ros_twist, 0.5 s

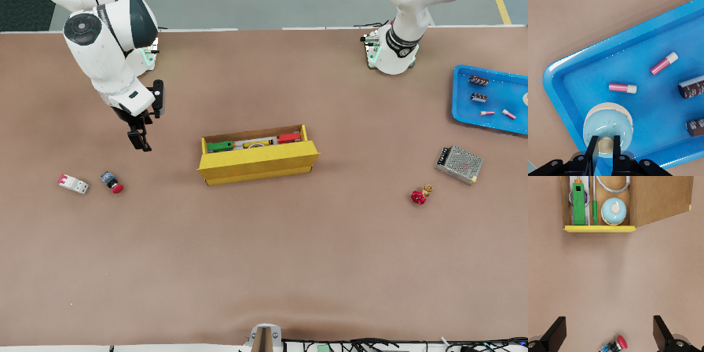R 459 -315 251, 14 3 -99, 98 14 14, 90. L 236 971 133, -12 7 -99, -58 -81 1, 19. Camera 875 20 1044, -35 -1 -94, 0 100 -1

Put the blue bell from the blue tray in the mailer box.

right_twist: {linear: {x: 0.001, y: 0.001, z: 0.000}, angular: {x: 0.00, y: -0.01, z: 0.00}}
right_gripper: {position: 0.090}
left_twist: {linear: {x: 0.195, y: -0.188, z: 0.018}, angular: {x: -0.08, y: -0.09, z: -0.69}}
left_gripper: {position: 0.000}
